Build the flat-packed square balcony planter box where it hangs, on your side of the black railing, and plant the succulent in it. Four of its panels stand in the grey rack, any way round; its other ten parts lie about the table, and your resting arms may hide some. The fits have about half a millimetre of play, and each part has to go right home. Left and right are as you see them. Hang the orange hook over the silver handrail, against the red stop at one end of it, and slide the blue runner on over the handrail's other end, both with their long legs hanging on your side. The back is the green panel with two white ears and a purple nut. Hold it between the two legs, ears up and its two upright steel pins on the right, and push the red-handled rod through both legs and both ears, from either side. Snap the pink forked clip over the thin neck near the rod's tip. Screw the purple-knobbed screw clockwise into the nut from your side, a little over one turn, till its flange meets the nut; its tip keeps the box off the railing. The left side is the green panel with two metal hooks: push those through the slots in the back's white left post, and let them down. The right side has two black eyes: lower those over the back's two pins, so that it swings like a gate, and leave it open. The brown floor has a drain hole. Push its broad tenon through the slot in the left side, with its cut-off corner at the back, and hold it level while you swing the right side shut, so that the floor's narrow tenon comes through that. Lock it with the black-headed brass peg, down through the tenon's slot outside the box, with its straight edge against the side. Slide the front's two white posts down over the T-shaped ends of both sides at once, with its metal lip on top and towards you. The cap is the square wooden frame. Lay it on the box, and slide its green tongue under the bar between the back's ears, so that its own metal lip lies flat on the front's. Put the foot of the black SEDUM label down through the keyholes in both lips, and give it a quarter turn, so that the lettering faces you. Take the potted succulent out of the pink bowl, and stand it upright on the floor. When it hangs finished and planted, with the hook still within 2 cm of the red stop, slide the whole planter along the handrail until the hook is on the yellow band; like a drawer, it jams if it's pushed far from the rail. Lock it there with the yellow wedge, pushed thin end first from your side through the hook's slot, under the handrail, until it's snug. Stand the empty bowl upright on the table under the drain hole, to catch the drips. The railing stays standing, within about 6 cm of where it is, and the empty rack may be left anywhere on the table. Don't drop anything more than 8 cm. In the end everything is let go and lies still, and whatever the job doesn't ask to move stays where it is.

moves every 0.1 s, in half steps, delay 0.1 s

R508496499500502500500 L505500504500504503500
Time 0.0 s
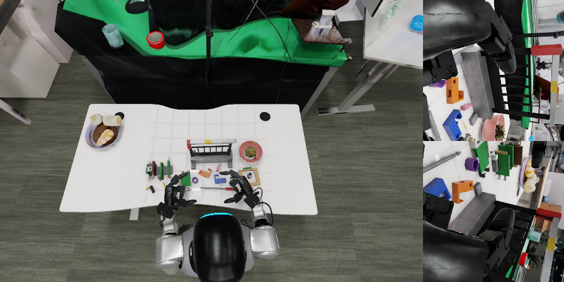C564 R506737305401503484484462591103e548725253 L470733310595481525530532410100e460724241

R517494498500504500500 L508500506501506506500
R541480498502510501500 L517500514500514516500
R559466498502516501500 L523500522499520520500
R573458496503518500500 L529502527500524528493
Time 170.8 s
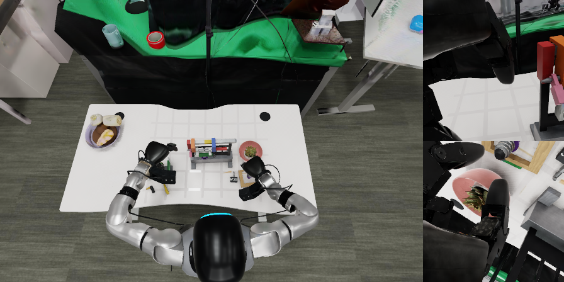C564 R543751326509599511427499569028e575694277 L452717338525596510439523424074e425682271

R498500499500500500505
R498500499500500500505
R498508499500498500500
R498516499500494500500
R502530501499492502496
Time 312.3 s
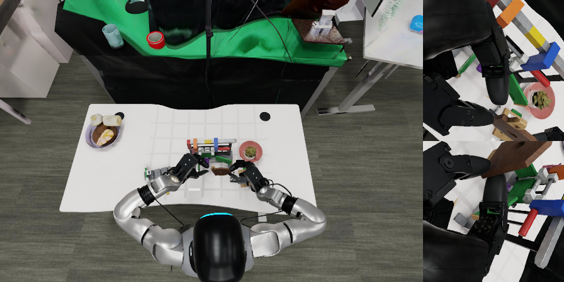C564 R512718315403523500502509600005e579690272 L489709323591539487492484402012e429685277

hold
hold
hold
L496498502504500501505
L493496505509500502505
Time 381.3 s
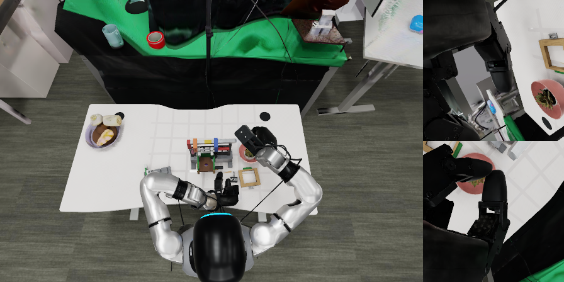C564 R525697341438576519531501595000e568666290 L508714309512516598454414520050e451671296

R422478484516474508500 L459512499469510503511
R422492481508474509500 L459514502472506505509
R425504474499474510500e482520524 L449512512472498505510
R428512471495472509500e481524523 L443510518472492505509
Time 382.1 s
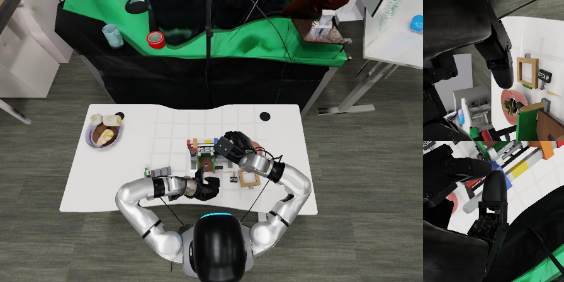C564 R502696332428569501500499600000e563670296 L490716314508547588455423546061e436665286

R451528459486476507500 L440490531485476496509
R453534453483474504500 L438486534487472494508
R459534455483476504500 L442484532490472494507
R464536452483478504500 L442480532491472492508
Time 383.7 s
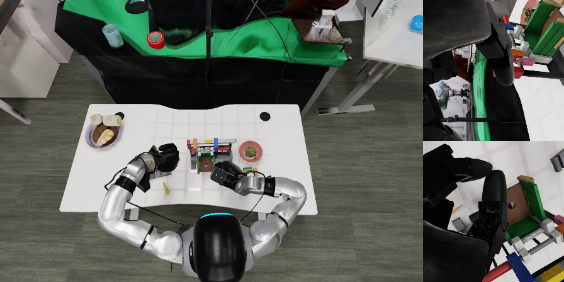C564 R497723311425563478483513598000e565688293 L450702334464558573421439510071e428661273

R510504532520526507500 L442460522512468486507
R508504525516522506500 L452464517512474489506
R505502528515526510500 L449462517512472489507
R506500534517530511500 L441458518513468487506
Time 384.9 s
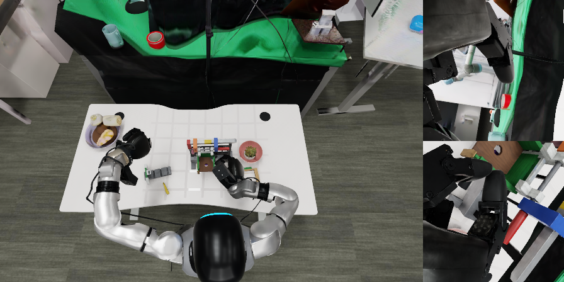C564 R498726327419551528531496595000e561701290 L423688341439555557421454460076e427661269

R507520519496540515500 L423466496517456483507
R509520518494538510500 L424472491515456482507
R507522511495530506500e448576446 L425476487515456482507
R513518513499524502500 L426478485514456483506
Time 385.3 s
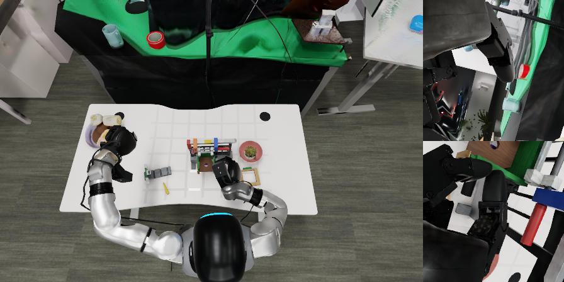C564 R496730330422546544551505586000e555712285 L410683341431556545430464438079e426661269

R514520509503512497500 L429480482514456483507
R503524500 L430484481514458483506
R497522495e483522473 L436490477513458482507
R494518492e479524472 L437494476513456482506
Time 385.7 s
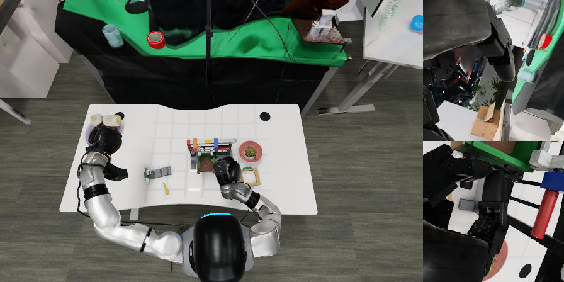C564 R499734332427546550559505581000e551717281 L398681338426560531445473421082e426662269

R495510493 L442500475510456482507
R497506495 L444504474510458482506
R495506491 L448510472508458481507
R495506491 L449514470508456481506
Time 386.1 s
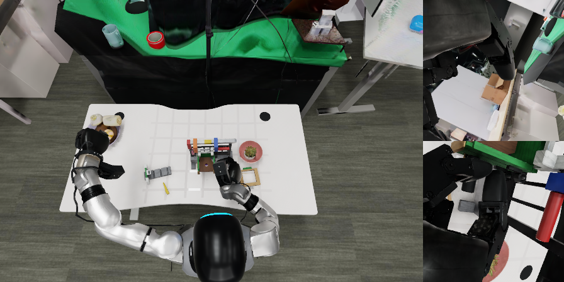C564 R498735333427545551559504581000e548720278 L387681335426565515465481408085e426663269

R495506491e483516480 L455518473508456481507
R493506489e478518476 L458522473508456481507
R496504492 L463528472507456480508
R498504493 L466532472505456478507
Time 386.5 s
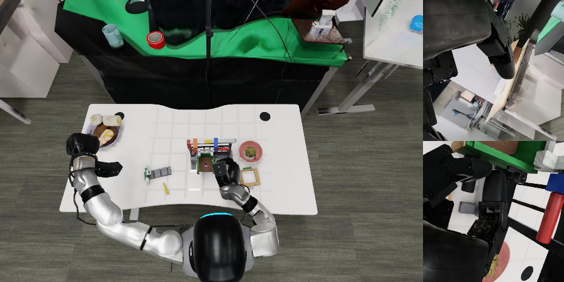C564 R498735332427545551559505581000e546721276 L379685331431572498487486402088e426665271

R498504493 L474538475504456480508
R497504495 L478544476504456480507
R498504496e480512483 L490556484504456483509
R500504497e479512482 L501566493504456483508
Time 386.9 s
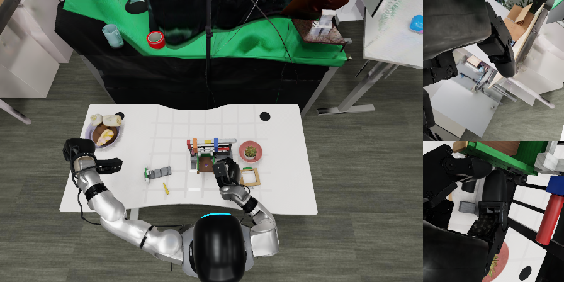C564 R498735332426545551558504581000e546722275 L375693328442579483510486401092e426669274

L516570506506464487507
L528568516507474488505
L530564517508478491505
L537562521508486494500
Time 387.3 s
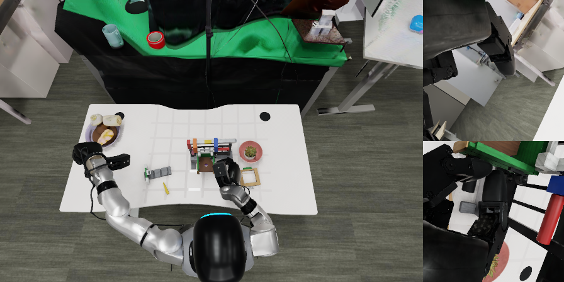C564 R498735332426545550558504581000e544723273 L378706329452584475526487404094e427675277

L541558519509490495500
Re485506490 L544556519509494495500
Re485506490 L531536516508496496500
L533536514508498496500
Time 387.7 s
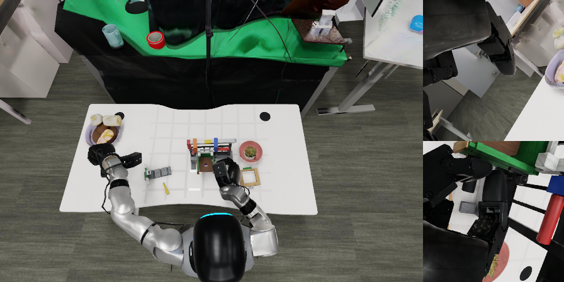C564 R498735332426545551558504581000e543723273 L386717333456587476530489405095e429680279

L538538511508500496500
L552552515509502495500
L535532511508502496500
L538532508508502496500
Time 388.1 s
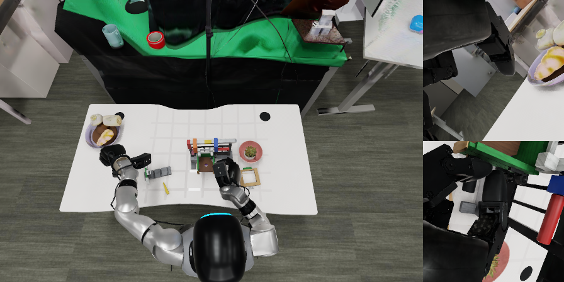C564 R498735332426545550558504581000e542723272 L394725336459589480529492405095e430684280

L545534506509502495500
L559546508509502492500
L540530505508502494500
Re490504494 L540528502509500492500e504526493
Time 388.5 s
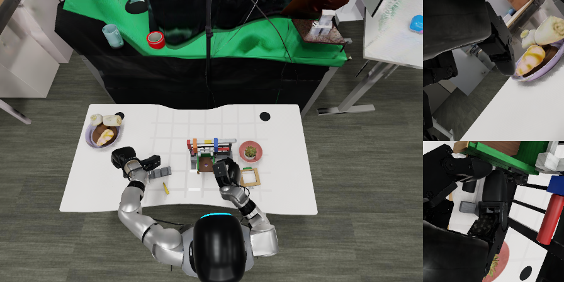C564 R498735332427545550558504581000e542724272 L402732337462591484526494404095e431689280

Re490504494 L547532497509500492500
L556532502511502491500
L542516506509504495500
L534514503509502495500
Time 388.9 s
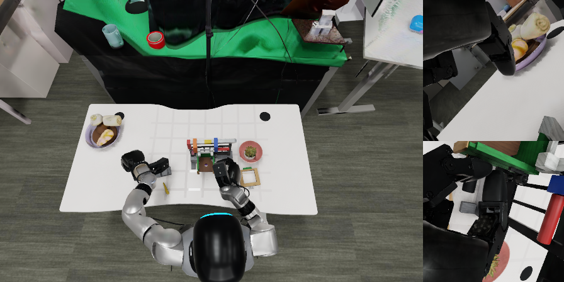C564 R498735332426545551558504581000e541724271 L411739336468594487526496404095e432693279

L528514497507500495500
L531514497505500494500
L525510498505500494500
L520508498505502497500
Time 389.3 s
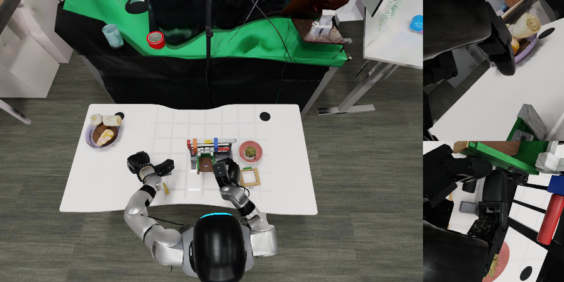C564 R498735332426545550558504581000e541724271 L416742335471595490525498403095e433696279

L515506497505500497500
L514504499
L514504499503500497500
L514504499503502497500
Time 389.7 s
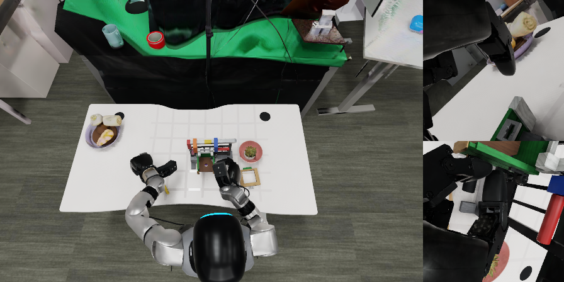C564 R498735332427545550558504581000e541724271 L419744335473596492525499403095e434697278

L513504497504502495500
L508502499
L504500501
L502496501
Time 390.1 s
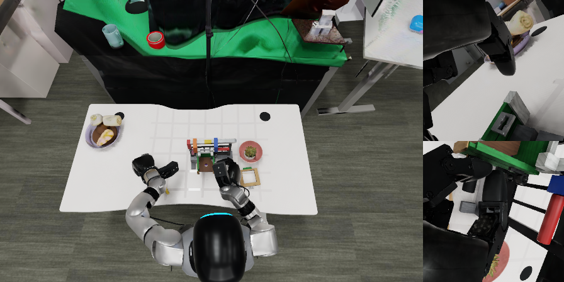C564 R498735332427545550558504581000e541724271 L421745334475597493525499403095e434698278

hold
hold
hold
hold
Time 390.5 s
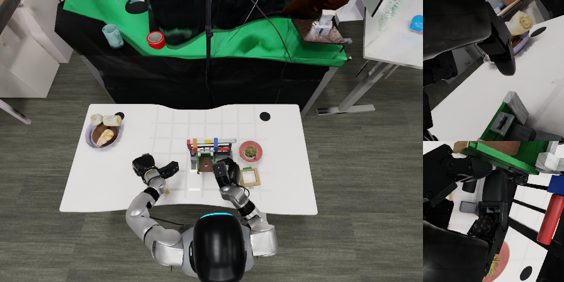C564 R498735332427545550558504581000e541724271 L421745334475597493525499403095e434698277

hold
hold
hold
hold
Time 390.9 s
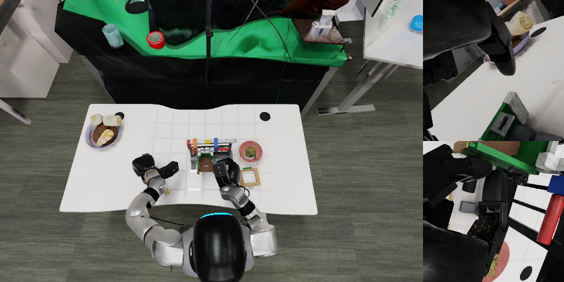C564 R498735332427545550558504581000e541724271 L421745334476597493525500403095e434698277

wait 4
R500504500
R500504500
R500506500
R500506500
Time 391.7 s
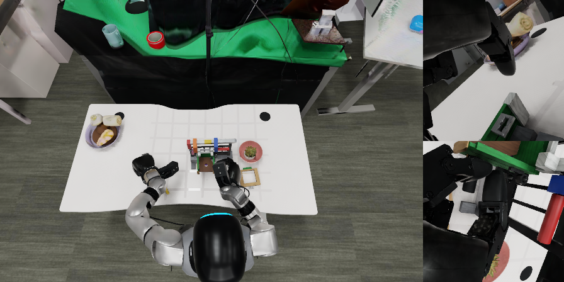C564 R498735332426545551558504581000e541724271 L421745334475597494525500403095e434698277

R500506500
R500506500
R500504500
R500504500
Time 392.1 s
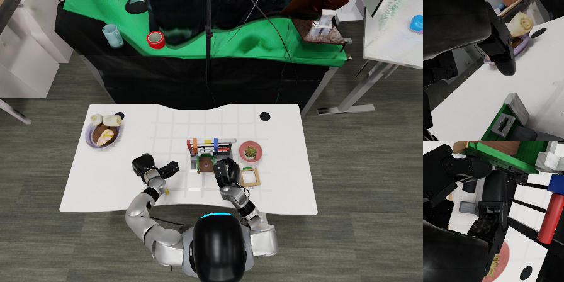C564 R498735332426544551559504581000e541724271 L421745334475597494525500403095e434698277

R500504500
R500506500
R500506500
R500504500
R500504500
R500504500
R500506500
R500504500
R500504500
R500504500
R500506500 L499510502
R500504500 L497518500499498502500
R500504500 L493532499497498503500
R500504500 L490540499
R500504500 L490536499
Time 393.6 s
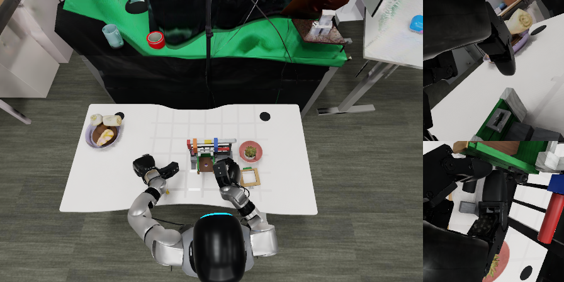C564 R498735332426544551559504581000e541724271 L421748334474596493525499403095e435700278

R500504500 L490528499
R500504500 L494516498499500502475
R500504500 L498510499500500500475
R500504500 L501506498500500500481
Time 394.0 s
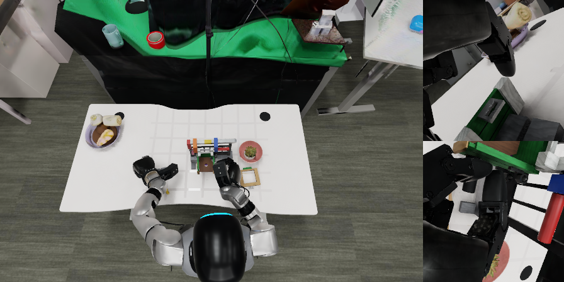C564 R498735332426544551559504581000e541724271 L419752334473596493525500403090e438702278

R500506500 L503506500500500500488
R500504500 L503506497498500499488
R500504500 L503506497498500499488
R500504500 L503506497
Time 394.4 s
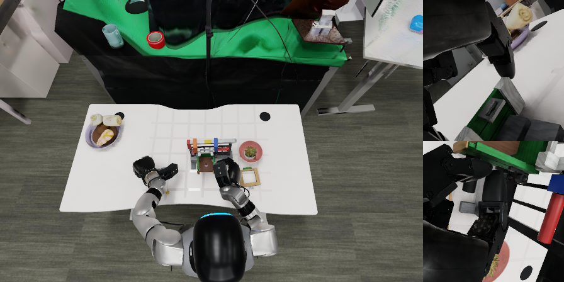C564 R498735332426544551559504581000e541724271 L419752334473596493526500403087e438703278

R500504500 L503506497
R500504500 L503506497
R500504500 L503506497
R500504500 L503506497
R500504500 L503506497
R500506500 L504506498
R500504500 L503504497
R500504500 L500504497
R500506500 L495504496
R500504500 L495498496
R500504500 L497490495
R500504500 L495482493
R500504500 L495476496
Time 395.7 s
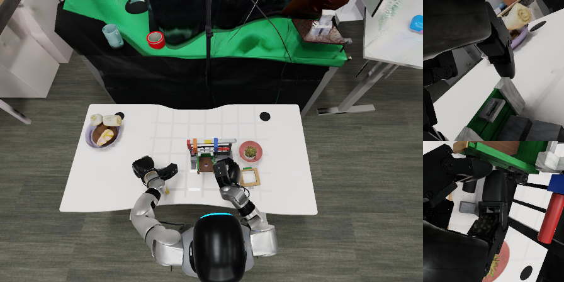C564 R498735332426544551559504581000e541724271 L419751334474596493525500403087e437702278

R500504500 L497476497
R500504500 L498476499
R500504500 L500480503
R500504500 L502488504
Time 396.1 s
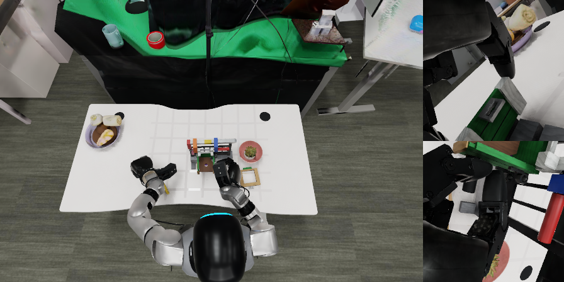C564 R498735332426544551559504581000e541724271 L418748333474596492526499403086e435700277

R500504500 L501492506
R500504500 L501494506
R500504500 L501494506
R500504500 L499492504
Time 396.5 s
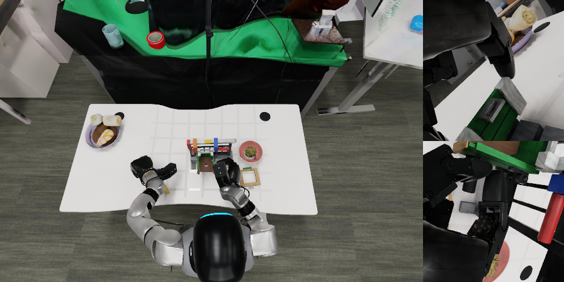C564 R498735332426544551559504581000e541724271 L418748333474596492526499403086e434700277

R500504500 L500494503
R500504500 L499498502
R500504500
R500504500
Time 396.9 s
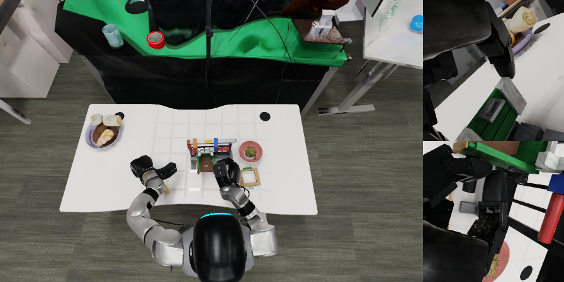C564 R498735332426544551559504581000e541724271 L418747333474596492526499403086e434699277

R500504500
R500504500
R500504500
R501494498 L503490505502504501490
R504484498 L505482509502506501490
R516478500500500497500 L510470522503514503490
R526474503505502497500 L514464530504520501490
R552472507514502496500 L518454538505530504490
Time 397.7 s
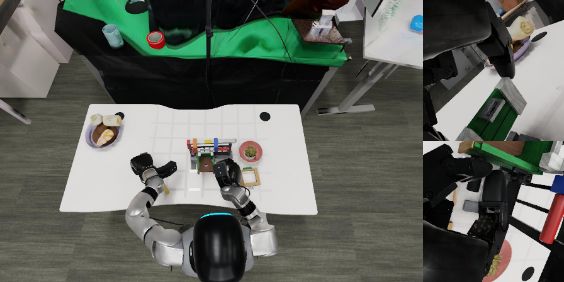C564 R499735331427548548557505582000e542724270 L419743336472596496521502402086e433697278

R570468509522502495500 L521448541503538505490
R554468511521502500500 L518464528501528506490
R541468498519488505500 L514464517496528507490
R540468486519476508500 L511458512492532509490
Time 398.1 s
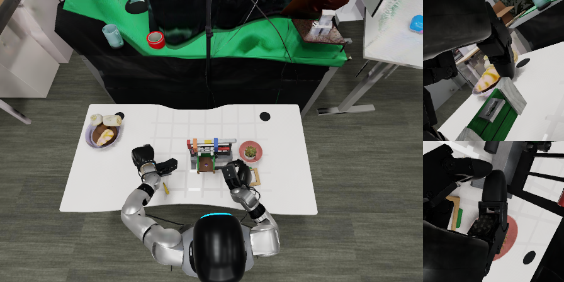C564 R510736329429551549557500582000e551722267 L422735343468595503503504400086e431692278

R529476478513470513500 L510438501487538513490
R495476475506466524500 L515434489483538511490
R475478479503470528500 L529434487486534507490
R477480484504476524500 L548438496492530501490
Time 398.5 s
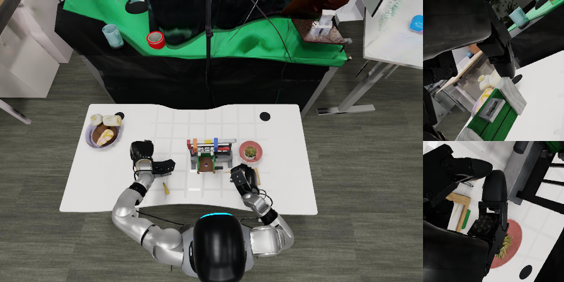C564 R514737322419548534541504591000e562719262 L423724343462592505483498402086e428683276

R475482487504480524500 L556438502496526499490
R475486487502482523500 L556438508500524497490
R477488486501484524500 L559440510504522495490
R475486487501484524500 L562440513506522492490
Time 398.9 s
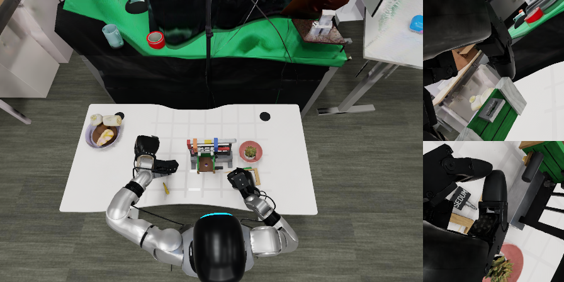C564 R510738316410539520527513595000e564717259 L432713344462592509467495406086e426677275

R484484497504490517500 L544456510506514492490
R483482496507488516500 L545458509508514494490
R479484490506486518500 L552454510509516492490
R474486484505484522500 L568442512511522491490
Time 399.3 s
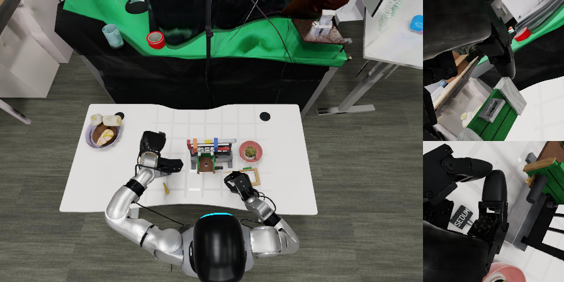C564 R507739311406532510517520596000e564717258 L440706345465592516457499410086e427674276

R483484496507490516500 L549460510506516492490
R481484495513488516500 L555464506506518492490
R473484488517484517500 L561460504506522492490
R469484482519482518500 L574450505511526491490
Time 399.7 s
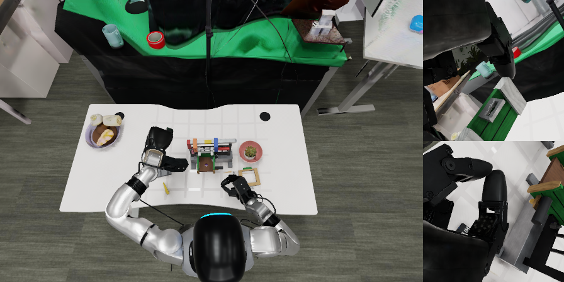C564 R504740307403524502507523597000e565717256 L449699347469592524448504415086e428672277

R469484484527482512500 L578454500509530492490
R472486490533480507500 L582458496508532491490
R477486494533484504500 L572464495506528492490
R486488498525484513500 L574470489505530494490
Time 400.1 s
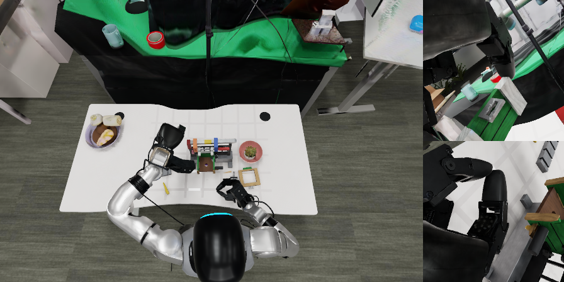C564 R500741302402520492494514599000e564718255 L461692346476591533434509426086e429671279

R493486505519484521500 L580476486504536495490
R498486509513490519500 L564482486503530497490
R501480511510494516500 L564494483500532497490
R501478514508498515500 L567504476498534499490
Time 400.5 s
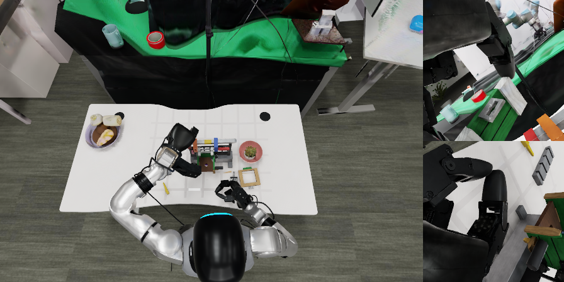C564 R499743300402514484485509598000e563718255 L472690344482591538422510439086e431670281

R503476515510500513500 L575522466496542502490
R502476517511502509500 L569534461493542502490
R502474517512502507500 L543526473495530503490
R500476516510502506500 L534536471490526502490
